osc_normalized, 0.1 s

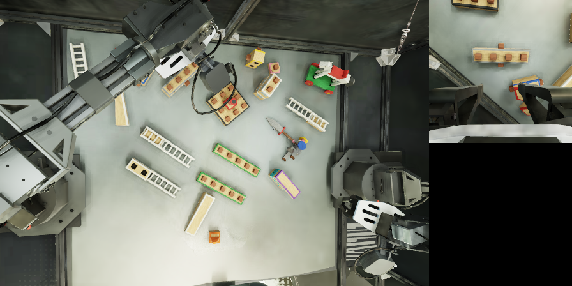R -25 -273 197, -1 1 -100, -34 -94 -1, 34. L 327 145 122, 0 0 -100, -71 70 0, 49. Camera 144 198 711, -3 -24 -97, 1 -97 24

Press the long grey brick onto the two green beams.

[0.000, 0.000, 0.000, 0.000, 0.000, 0.000, -0.29, -0.016, -0.014, -0.011, 0.000, 0.000, 0.000, -0.84]
